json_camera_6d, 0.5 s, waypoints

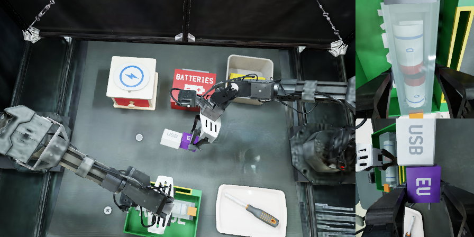R 41 69 803, -51 67 54, 13 -56 82, 42. L -39 271 837, 2 32 95, 18 -94 31, 56. Camera 923, 1 -30 -95
{"right": {"position": [0.041, 0.069, 0.803], "rotation": [-0.851, -0.487, -0.196, 0.131, -0.557, 0.820], "gripper": 0.042}, "left": {"position": [-0.039, 0.271, 0.837], "rotation": [-0.984, -0.159, 0.077, 0.175, -0.935, 0.307], "gripper": 0.056}}

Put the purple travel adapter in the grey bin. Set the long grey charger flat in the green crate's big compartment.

{"right": {"position": [0.035, 0.067, 0.791], "rotation": [-0.843, -0.489, -0.222, 0.108, -0.559, 0.822], "gripper": 0.029}, "left": {"position": [-0.038, 0.277, 0.832], "rotation": [-0.982, -0.160, 0.102, 0.185, -0.932, 0.312], "gripper": 0.044}}
